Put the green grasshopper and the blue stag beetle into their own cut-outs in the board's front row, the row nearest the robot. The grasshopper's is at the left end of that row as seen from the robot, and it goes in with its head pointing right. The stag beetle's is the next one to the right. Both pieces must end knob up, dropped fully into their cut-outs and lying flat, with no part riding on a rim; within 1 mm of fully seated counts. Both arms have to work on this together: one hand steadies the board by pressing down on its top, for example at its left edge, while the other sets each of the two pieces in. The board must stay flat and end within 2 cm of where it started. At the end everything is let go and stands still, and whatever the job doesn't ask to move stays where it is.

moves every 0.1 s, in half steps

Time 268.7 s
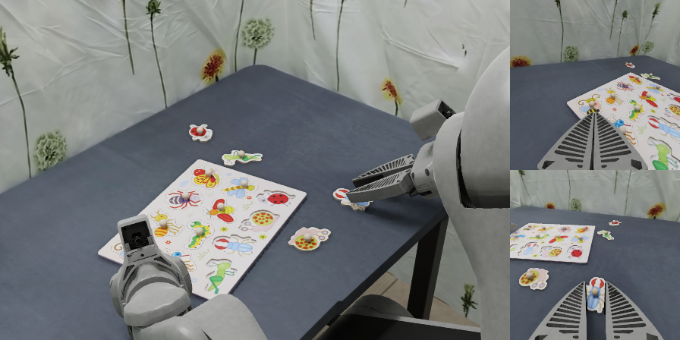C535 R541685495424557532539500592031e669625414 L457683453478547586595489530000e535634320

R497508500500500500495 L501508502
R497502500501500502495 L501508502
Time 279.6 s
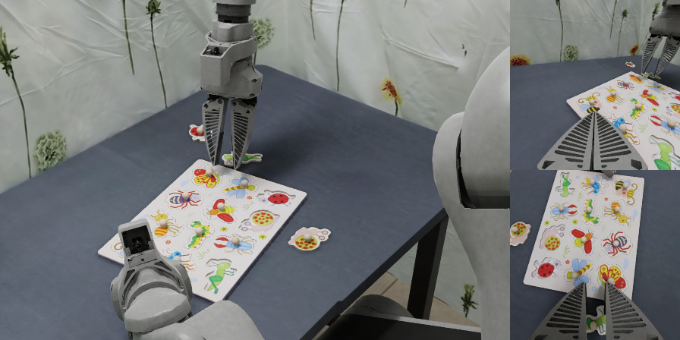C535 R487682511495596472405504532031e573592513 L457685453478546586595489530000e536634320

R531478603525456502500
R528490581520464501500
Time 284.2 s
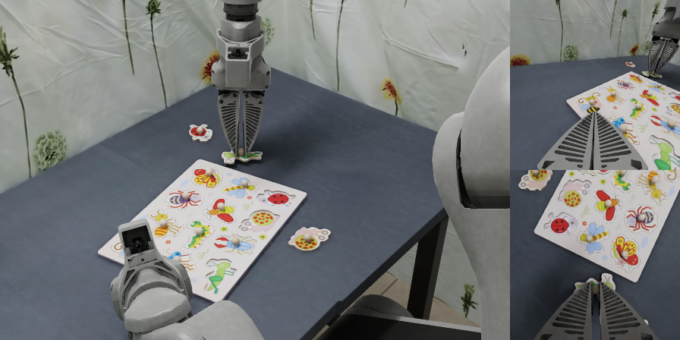C535 R493684524499599484400500507011e574582516 L457685453478546586595489530000e536634320

R499458450494540502500
R499466435494552502500e539432532
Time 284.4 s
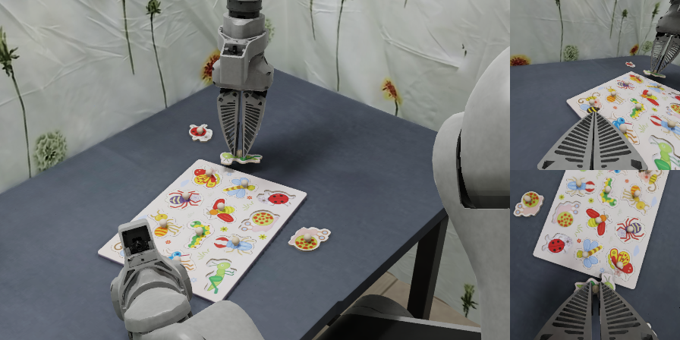C535 R493681516496598482403500523011e578576519 L457685453478546586595489530000e536634320

R501478428493558501500e532446522
R498486425496560501500
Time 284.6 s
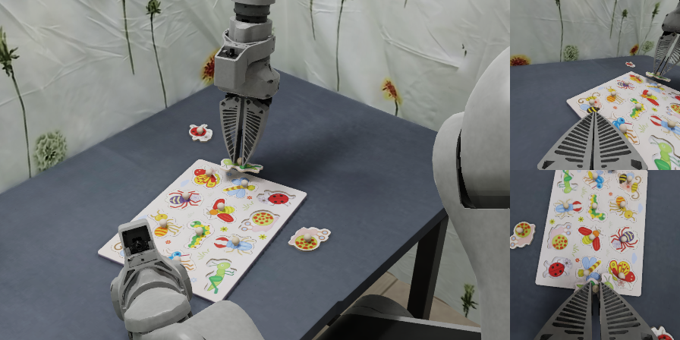C535 R493679508491598480410500543011e581571521 L457685453478546586595489530000e536634320

R493490422496562501500
R494492420497560500500
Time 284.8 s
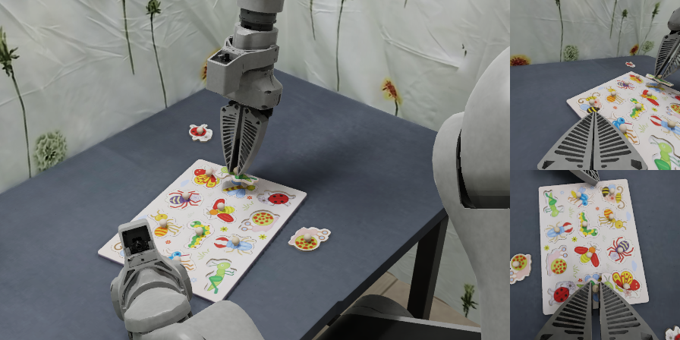C535 R491678499485597481422500562011e581570521 L457685453478546586595489530000e536634320

R497498423497560500500
R502506426497554497500e480558486
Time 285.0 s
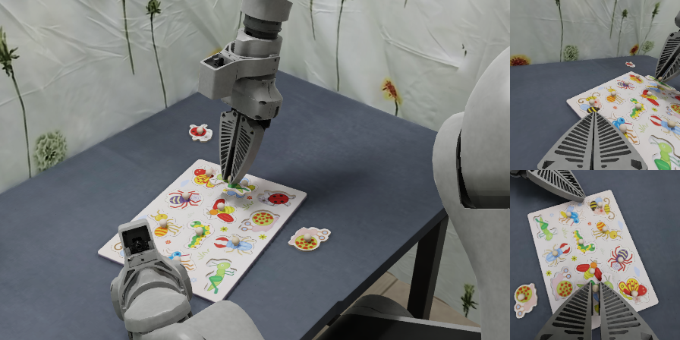C535 R489676491480597484437500577011e580573521 L457685453478546586595489530000e536634320

R506512434499550496500e472568477
R509518434499546493500
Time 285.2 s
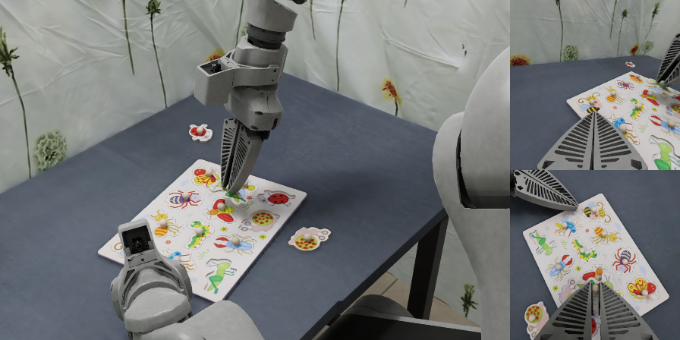C535 R490677485479597487450501587010e578579519 L457685453478546586595489530000e536634320

R502514432500544494500
R499510429500546494500
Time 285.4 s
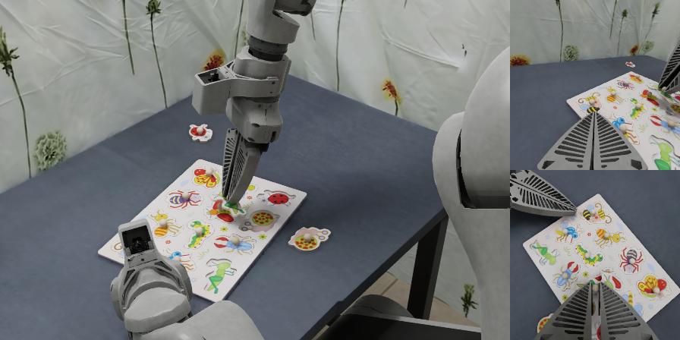C535 R490678479479597490462501592010e575583516 L457685453478546586595489530000e536634320

R495506425500550494500e466494476
R485500415500558494500e461474473
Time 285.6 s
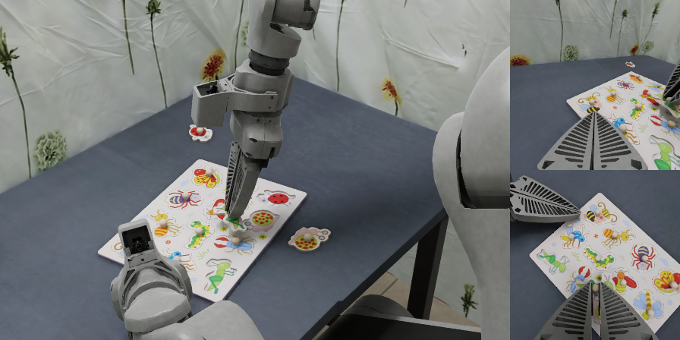C535 R491679471480598492475503597010e572583514 L457685453478546586595489530000e536634320

R477496419503564495500e453468467
R472496416505566493500
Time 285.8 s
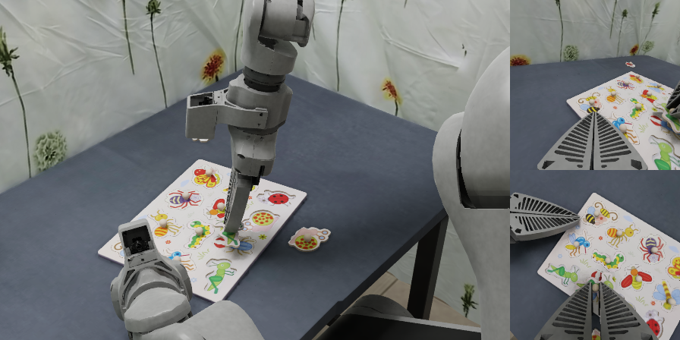C535 R490679463482598497498502600010e568581511 L457685453478546586595489530000e536634320

R472500413503560495500
R477510425502548496500
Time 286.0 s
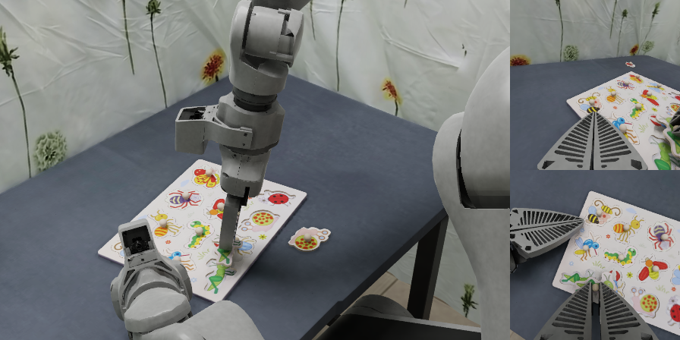C535 R489680454485599501518502598010e562579505 L457685453478546586595489530000e536634320

R474512440503538497500e448454440
R477514467503522500500e465466456
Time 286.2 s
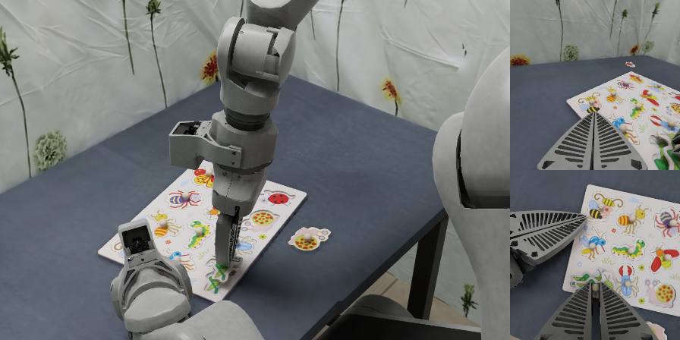C535 R488682448488599504529500596010e558575500 L457685453478546586595489530000e536634320

R477512486503510503500
R486508496
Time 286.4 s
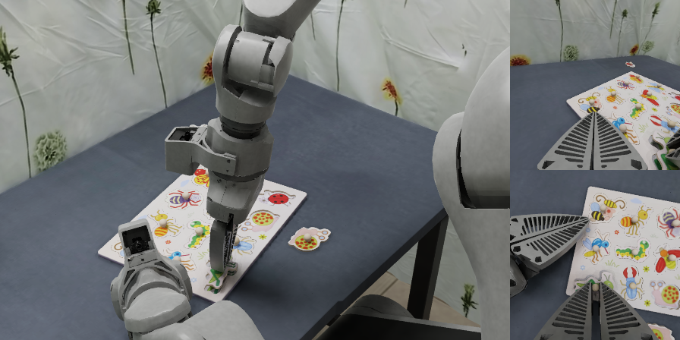C535 R487683448487599505531499595010e556574499 L457685453478546586595489530000e536634320

R490504498
R494504500
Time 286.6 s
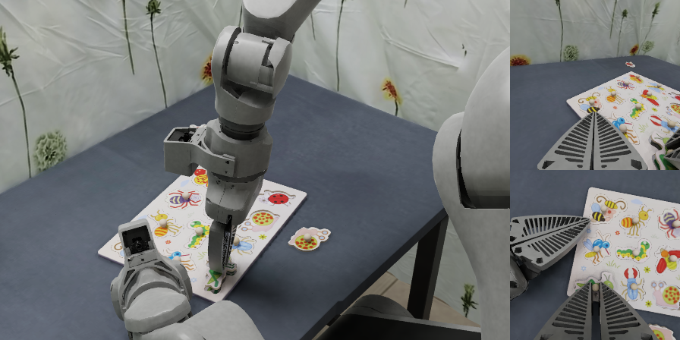C535 R486683447487599505531499595010e556574498 L457685453478546586595489530000e536634320

R494502500
R494502500
R494502500
R496502501
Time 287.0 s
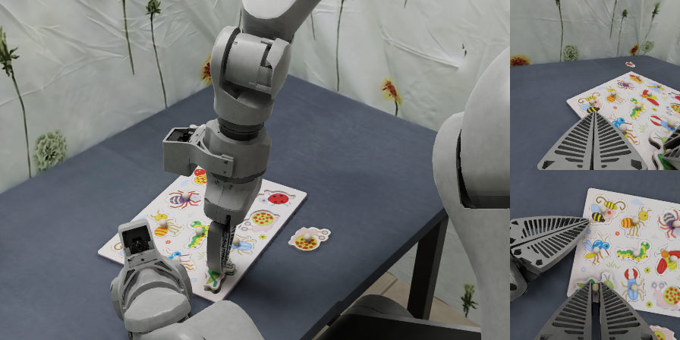C535 R486683447487599505532499595010e556574498 L457685453478546586595489530000e536634320

hold
hold
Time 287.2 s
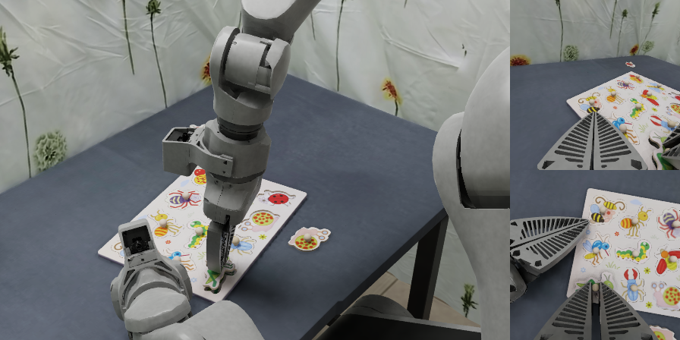C535 R486683448487599505532499595010e556574498 L457685453478546586595489530000e536634320

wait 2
R502502499
R503506497497500497500
R503508497
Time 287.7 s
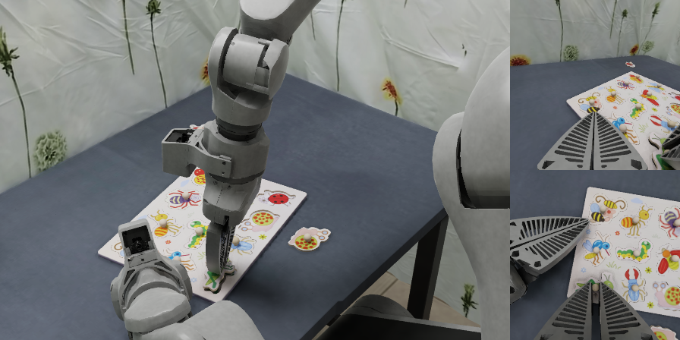C535 R486684447487599504533500595010e556575498 L457685453478546586595489530000e536634320

R503506500e496480495
R503504500e495474494
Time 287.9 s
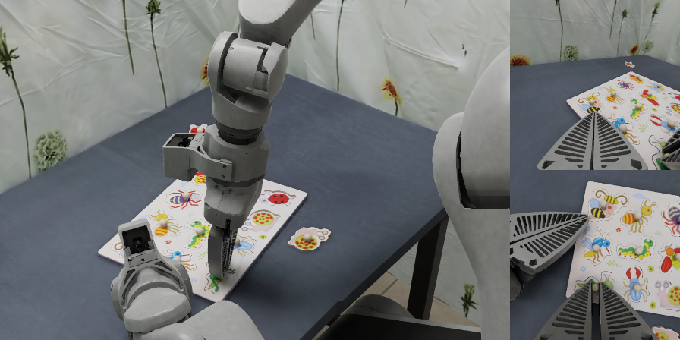C535 R487686447488599503533501595010e556574497 L457685453478546586595489530000e536634320

R496496501
R496498501
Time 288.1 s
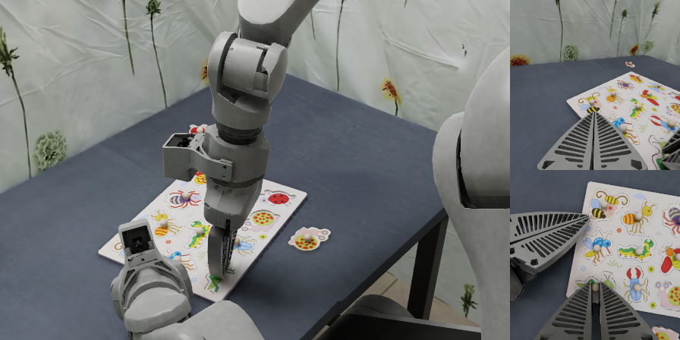C535 R487686447488599504532500595010e555573497 L457685453478546586595489530000e536634320

R497498503
R498496501
